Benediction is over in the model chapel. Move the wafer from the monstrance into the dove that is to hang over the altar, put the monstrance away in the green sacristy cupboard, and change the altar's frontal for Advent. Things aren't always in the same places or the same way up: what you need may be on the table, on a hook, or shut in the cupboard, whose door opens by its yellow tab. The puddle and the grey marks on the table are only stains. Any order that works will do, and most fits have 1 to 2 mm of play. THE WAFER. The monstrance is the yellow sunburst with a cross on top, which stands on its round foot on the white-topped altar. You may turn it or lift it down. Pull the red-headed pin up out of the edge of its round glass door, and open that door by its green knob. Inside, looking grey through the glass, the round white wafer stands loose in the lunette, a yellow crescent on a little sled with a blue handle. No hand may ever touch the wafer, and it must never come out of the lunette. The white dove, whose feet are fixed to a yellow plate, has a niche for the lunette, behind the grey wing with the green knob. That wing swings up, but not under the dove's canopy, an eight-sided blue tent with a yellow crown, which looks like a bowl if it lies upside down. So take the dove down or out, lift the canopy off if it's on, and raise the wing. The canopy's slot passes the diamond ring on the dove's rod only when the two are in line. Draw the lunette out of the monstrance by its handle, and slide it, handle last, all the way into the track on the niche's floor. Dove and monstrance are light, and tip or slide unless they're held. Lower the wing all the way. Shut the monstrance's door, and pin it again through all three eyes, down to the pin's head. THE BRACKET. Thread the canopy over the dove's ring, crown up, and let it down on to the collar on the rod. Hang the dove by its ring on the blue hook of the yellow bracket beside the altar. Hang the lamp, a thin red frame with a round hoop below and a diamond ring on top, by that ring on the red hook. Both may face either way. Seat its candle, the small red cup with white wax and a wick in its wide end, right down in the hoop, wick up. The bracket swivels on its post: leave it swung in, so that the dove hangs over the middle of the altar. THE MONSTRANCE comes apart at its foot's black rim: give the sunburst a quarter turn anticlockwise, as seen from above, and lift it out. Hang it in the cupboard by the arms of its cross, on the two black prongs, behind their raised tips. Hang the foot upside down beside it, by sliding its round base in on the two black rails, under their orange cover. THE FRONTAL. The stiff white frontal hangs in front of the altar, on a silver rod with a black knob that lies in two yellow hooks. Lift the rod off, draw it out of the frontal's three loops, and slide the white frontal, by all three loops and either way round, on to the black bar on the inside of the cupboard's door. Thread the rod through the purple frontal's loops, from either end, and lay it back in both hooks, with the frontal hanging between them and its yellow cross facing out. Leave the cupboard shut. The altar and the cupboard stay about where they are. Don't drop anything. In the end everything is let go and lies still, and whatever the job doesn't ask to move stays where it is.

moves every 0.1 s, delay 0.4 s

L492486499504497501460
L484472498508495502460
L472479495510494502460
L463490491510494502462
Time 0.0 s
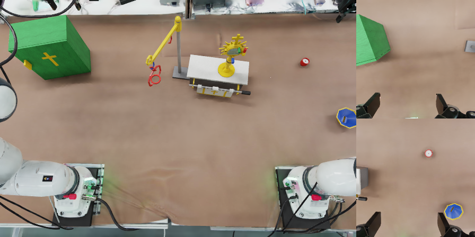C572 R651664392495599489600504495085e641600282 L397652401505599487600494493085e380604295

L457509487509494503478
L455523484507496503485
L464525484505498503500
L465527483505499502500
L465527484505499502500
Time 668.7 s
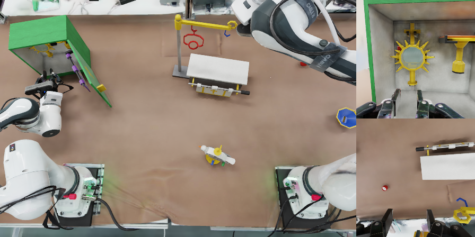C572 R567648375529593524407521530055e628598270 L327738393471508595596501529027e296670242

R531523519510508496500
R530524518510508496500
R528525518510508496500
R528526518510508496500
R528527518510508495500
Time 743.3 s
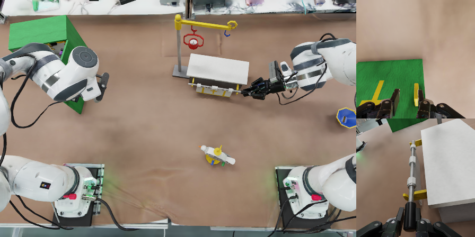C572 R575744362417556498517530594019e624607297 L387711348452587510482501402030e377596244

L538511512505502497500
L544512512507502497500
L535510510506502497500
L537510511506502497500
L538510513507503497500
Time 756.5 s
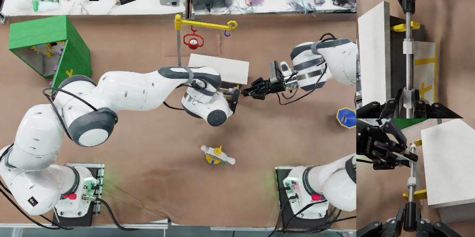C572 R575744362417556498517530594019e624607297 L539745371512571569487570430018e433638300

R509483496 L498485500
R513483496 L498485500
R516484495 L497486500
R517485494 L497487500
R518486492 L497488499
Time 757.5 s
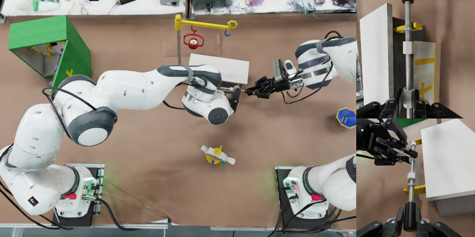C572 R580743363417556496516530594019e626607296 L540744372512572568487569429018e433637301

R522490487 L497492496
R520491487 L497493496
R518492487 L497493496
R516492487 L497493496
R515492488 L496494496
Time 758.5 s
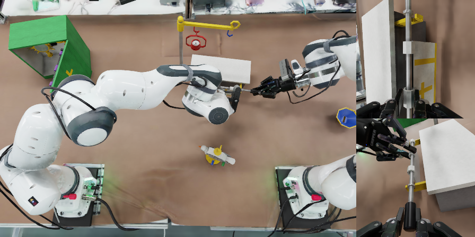C572 R586742362417555496516531594019e628607297 L540742372512572569488570429018e433637300

R497491488 L497496496
R497491488 L497496496
R497491488 L497496496
R497491489 L497496496
R496492491 L498496498
R496493493 L498498499
R495496496
R495498497 L499502501
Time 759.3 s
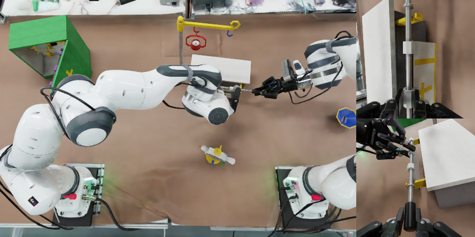C572 R588742362417555497517531594019e629606296 L540742371512571569487570430018e433636300

R495499498 L500503502
R495499499 L500503502
R495499499 L500503502
R495499499 L500503502
R495499499 L500503502
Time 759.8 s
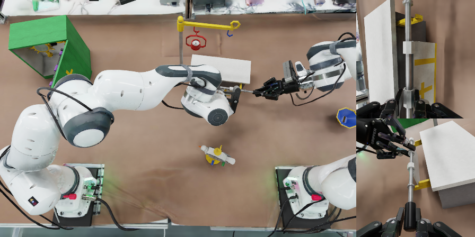C572 R588740360417555498518530594019e631604293 L539740370512571569486570430018e432635299

R495499499 L500503502
R495499499 L500503502
R496499500 L500503503
R497499500 L501502503
R498499500 L501502503
R498499500 L501502503
R498499500 L501502503
R498499500 L501502502
R498499500 L501502502
L502501502
L502501502
R501500501 L502501502
R504500502 L503501502
R506500503500499501490 L503501502500499500490
R509501503500498501490 L504501502
R511501504 L505501502500498500490
R513502504500498501490 L505501501500497501490
R514503505 L505501502500497501490
R515504505500498501490 L506501502501497502490
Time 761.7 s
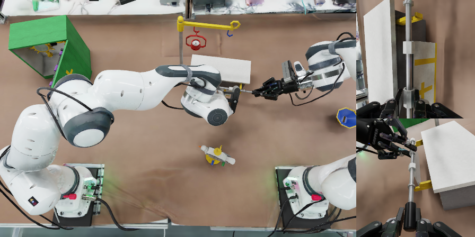C572 R587740360417556497517530594019e630604293 L539741371511571569487570430018e432635299

R516507505 L506504502
R516510504 L507508502
R516513504 L507511502
R516516503 L507513503
R516517503 L506514503
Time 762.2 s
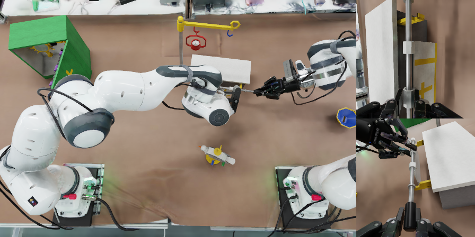C572 R589739360417556496515529594019e631604293 L539740370510571570489570430018e432635299

R516517504 L506514503
R522514503 L506511503
R527512503 L505508504
R533510502 L505506504
R536510500 L504505503
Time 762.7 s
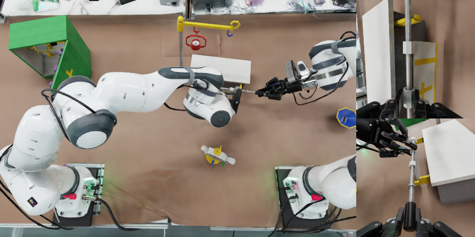C572 R592741360417556496515529595019e631605294 L540742370510571570489570430018e434636299

R537510500 L505504503
R537510499 L505503503
R536510499 L505503503
R536511499 L505502503
R536511499 L505502502
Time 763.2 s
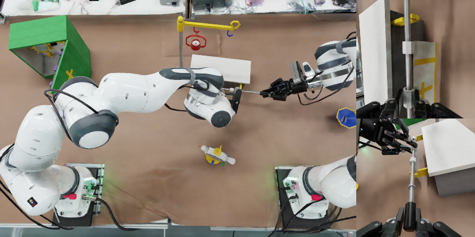C572 R598742359417555496514529595019e632606296 L540743370509571570489570430018e434638299

R536512499 L505502502
R536512499 L505501502
R536512499 L505500502
R537512498 L505500502
R536512497 L505500502
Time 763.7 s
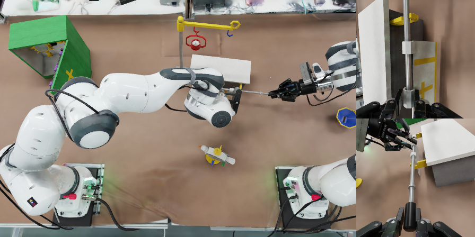C572 R608741358416555496515529595019e635606297 L540744370509571570489570430018e435638299

R536512497 L506499502
R536512497 L506499501
R536512497 L506499501
R536513497 L506499501
R534513497 L506499501
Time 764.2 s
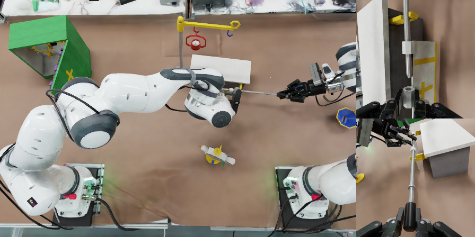C572 R618741357416555497515528595019e638607298 L540745370508571570489570430018e435639299

R532513497 L506499501
R529513497 L505499501
R523513498 L504499501
R520513498 L503499501
R519512498 L502499501
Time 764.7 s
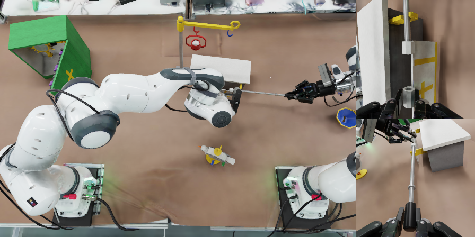C572 R627741356416555497515528595019e640608300 L540745370508571570489570430018e435639299

R519512497 L501498501
R520512496 L501498501
R521512496 L501498502
R519512496 L500498502
R516512496 L500498502
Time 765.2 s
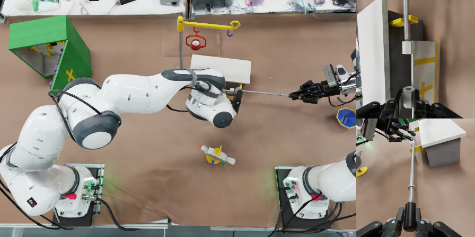C572 R632742356416555497515528595019e641608301 L541745370508571570489571430018e435640299

R513512497 L500499502
R512512497e496512518 L500499502
R511512497 L500499502
R511512498 L500499502
R509512498 L500499502
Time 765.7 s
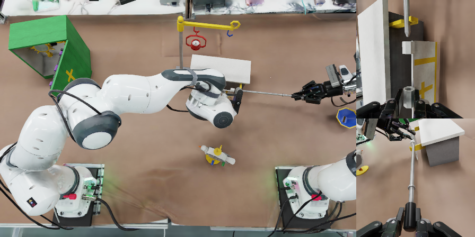C572 R634742356416555497515528595019e642609302 L541745370508571570489571430018e436640299

R508512498
R508511498
R508511498
R508512498
R508512498
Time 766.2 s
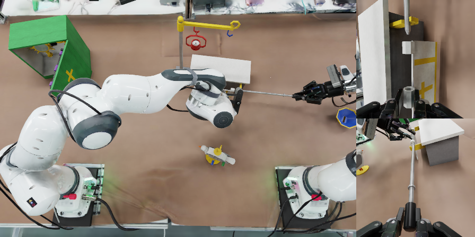C572 R635742355416555497515528595019e642609302 L541744370508571570489571430018e436640299

R508512498
R508512498
R508512498
R507511498
R505511498
R503509499
R502507499
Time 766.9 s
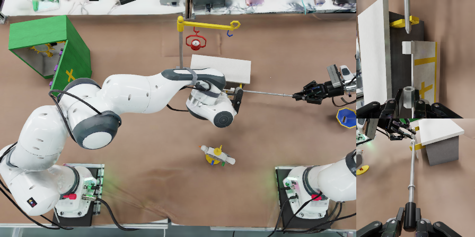C572 R636742355416555497515528595019e642610303 L541744371508571570489571430018e436640299

R502506499
R501505499
R501505499
R501505499
R501505499
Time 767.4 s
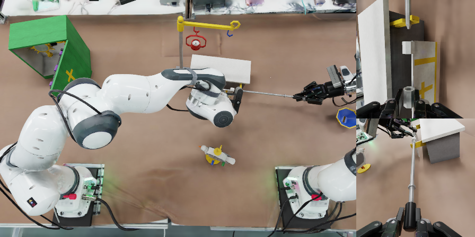C572 R637743355416554495514530595019e641612306 L541744371508571570489571430018e436640299

R501505499
R501505499
R501504500
R501503500
R501502501
R500501502
R500501502
R500501502
R500500502
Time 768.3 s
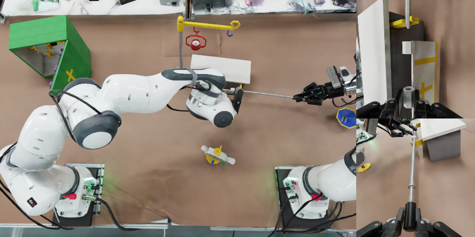C572 R637744354416554494514530594019e641612306 L541744371508571570489571430018e436640299

R500500502
R500500502
R500500502
R500500502
R500500502 L499497495
R500500502 L498495490
L497490483
L495486478
L491481473
L486476470
L480474471500499502490
L475473473499500503490
L465475481494501506490
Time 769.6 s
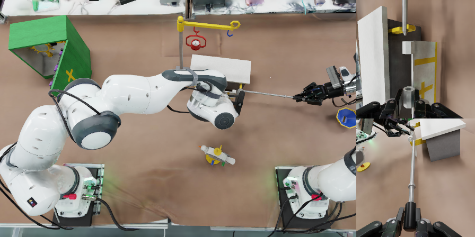C572 R637745355417555495514530594019e641612306 L543743367510572569489570429018e435639299

L456477488490503510490
L447477498486506512490
L442476505484508513490
L452482505488506509490
L454482505489507508490
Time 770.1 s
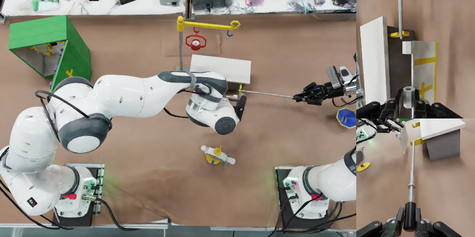C572 R637745355417555495514530594019e641612306 L541737358509575565486566426018e432631296

L455483502489508508490
L458484499489508508490
L455481503490508507490
L452479506490508507490
L450478507490509508490
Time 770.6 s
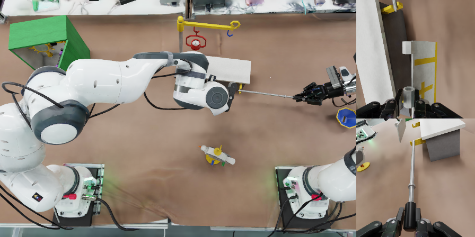C572 R637745355417555495514530594019e641612306 L527730361503586551473550417018e421623299

L447477508491509508490
L445477509491509509490
L444477508491509510490
L456484503494506508490
L457484503495506508490
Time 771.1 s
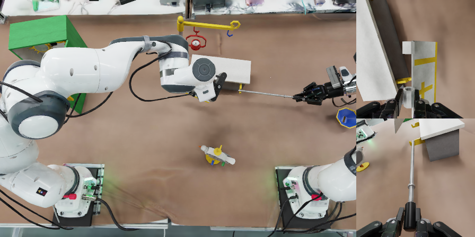C572 R637745355417555495514530594019e641612306 L514723365501594534458531415018e411617300

L456485502495507508490
L450483504493508509490
L457485503495505507490
L455484505496505508490
L454483505496506508490
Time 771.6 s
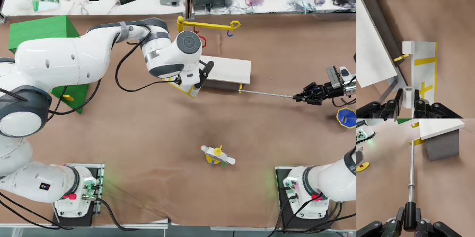C572 R637745355417555495514530594019e641612306 L500715371497597524446518418018e403612299

L450482506495508509490
L458485504496505507490
L456484506496505507490
L455483506496505508490
L451481508495507509490
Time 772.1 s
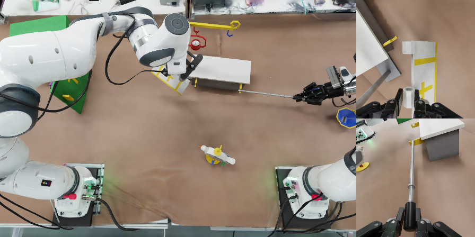C572 R637745355417555495514530594019e641612306 L488710375492598516436508423018e398610298

L461484506497504507490
L461482508497504507490
L459481509497504507490
L454479511496506508490
L463483509497504507490
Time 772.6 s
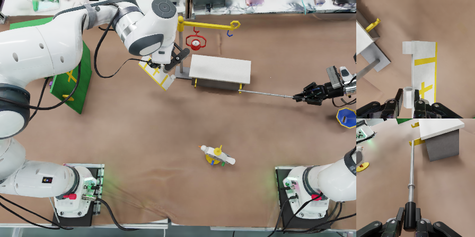C572 R637745355417555495514530594019e641612306 L474705379487598511428498430018e394607296

L461482511497503507490
L460482511497503508490
L454480514497504509490
L462483512498503507490
L459482514499503508490
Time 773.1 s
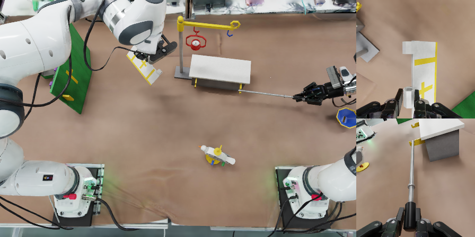C572 R637745355417555496514529594019e641612306 L461700384481598508423490437018e391606295

L456481515499504509490
L451479518499505511490
L459482515500503510490
L457482517500503510490
L455482518499503511490
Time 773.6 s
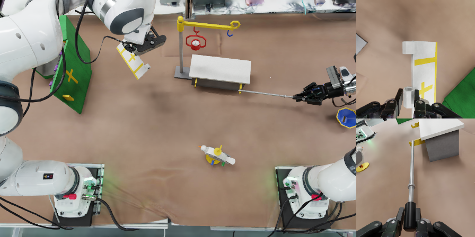C572 R637745355417555496515529594019e641612306 L450696389476597505420483443018e390606296

L450481521499504513490
L460484518499503511490
L460486519499503511490
L459487521498503512490
L454487524497504513490
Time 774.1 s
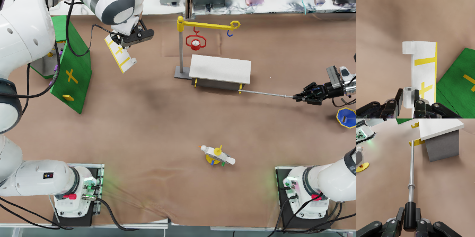C572 R637745355417555496515530594019e641612306 L437691394468595503418474450018e388606296

L463490521497502510490
L462491522497502511490
L460490523496502512490
L454488525496503514490
L465490521497502511490
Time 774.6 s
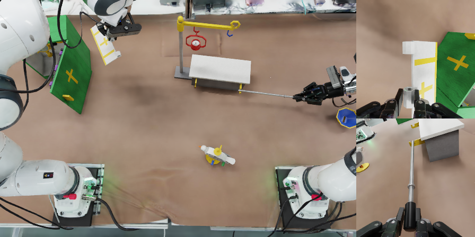C572 R637745355417555496515530594019e641612306 L425686399459591503418464456018e387607298

L465491522497502511490
L463491523496502512490
L458490524495502513490
L455491527495502513490
L454492528494502513490
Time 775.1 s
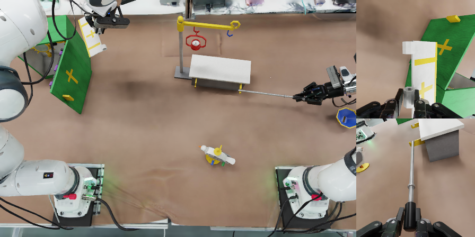C572 R637744355417555496515530594019e641612306 L410683406449586499420453463018e386611304

L456493527495501512490
L457495527494501511490
L457496528494501510490
L456497528494501510490
L455499529494502509490
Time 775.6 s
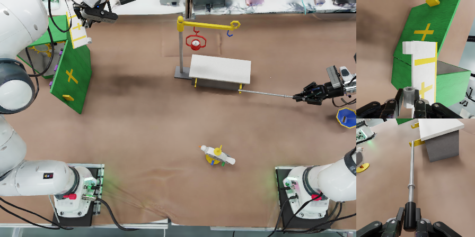C572 R637744355417555496515530594019e641612306 L396682414440580495424441472018e386615310

L456501529494502508490
L459501528495502507490
L470498521497501506490
L476501517498501505490
L481503514499500505490
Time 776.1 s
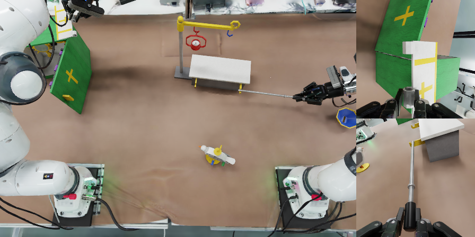C572 R637744355417555496515530594019e641612306 L380683423434575490428434481018e385623318

L482503512499500506490
L483502511500500506490
L487503509501500506490
L491502507501500505490
L493502506502500505490
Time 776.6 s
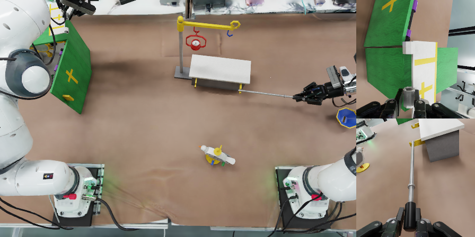C572 R637744355417555495515530594019e641612306 L370687429433573488428432487018e384629323

L493501506503500505490
L493502506503500505490
L493503506503500505490
L493503506503500505490
L493501505503500505490
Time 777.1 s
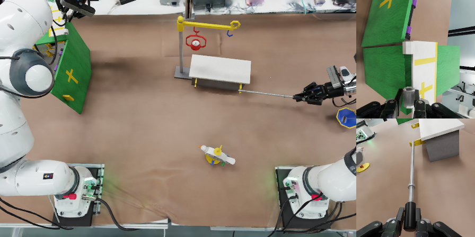C572 R637744355417555495514530594019e641612306 L368691430433573486428431489018e383632325

L493498505504500505490
L493496505504500505490
L492495505504500505490e497499500
L492494504504499506490
L493495503504499505490
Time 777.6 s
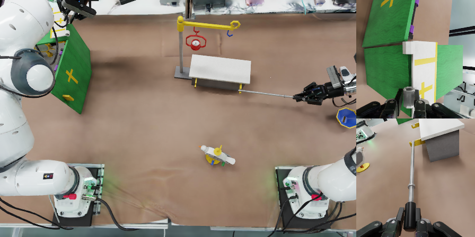C572 R637744355417555495514530594019e641612306 L368693430433573486428432490018e383633326

L494496502503499505490
L495496501503499505490
L496495501503499505490
L496495501503499506490
L495495501503499506490
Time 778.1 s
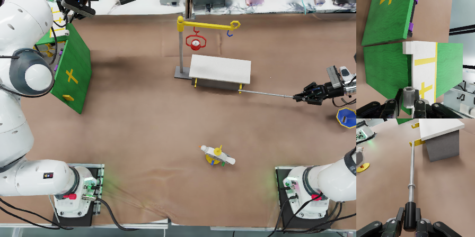C572 R637744355417555495514530594019e641612306 L368693431433573487428432490018e383633326

L495495501503499506490
L495495501503499505490
L495495501503499505490
L495495501503499505490
L495495501503499505490
L495495501503499505490
L496496500503499505490
L498498499502499503490
L499499498
L499498498
L499498498
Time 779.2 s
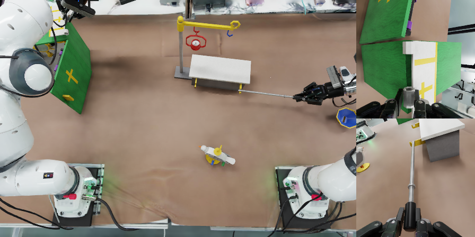C572 R637744355417555495514530594019e641612306 L367693432431572488429430489018e382633326

L499498498
L499498498
L499498498
L499498498
L499498498
L499498498
L499497498
L499497499
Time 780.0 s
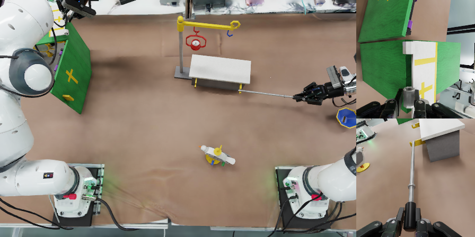C572 R637744355417555495514530594019e641612306 L367693432430571488430429488018e382633326

L499497499
L499498499
hold
hold
hold
L500501499
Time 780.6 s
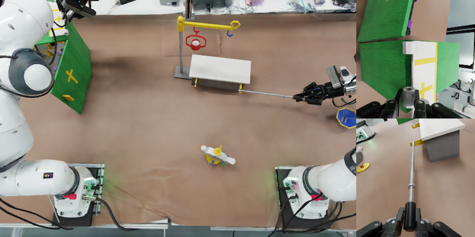C572 R637744355417555495514530594019e641612306 L367692432430570488431429487018e382633326

L500503499
L500505499
L500506500
L500506501
L501506502
L501507502501500500490
L501508503
L501509503
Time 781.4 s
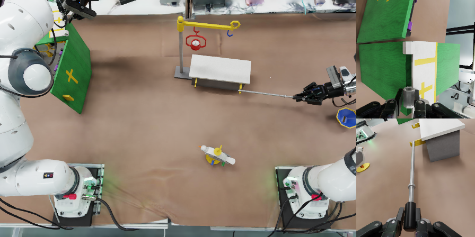C572 R637744355417555495514530594019e641612306 L367693431430570488431429488018e382633326

L501509504
L501509505
L500509506
L500507506
L500506506
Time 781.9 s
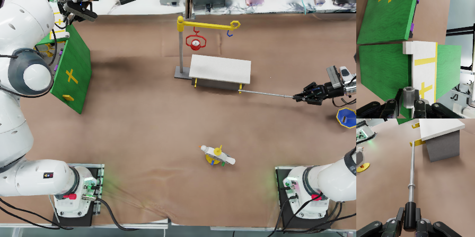C572 R637744355417555495514530594019e641612306 L367695430429569487432428487018e382633326

L500505506
L501505506
L501504506
L501504506
L501504506
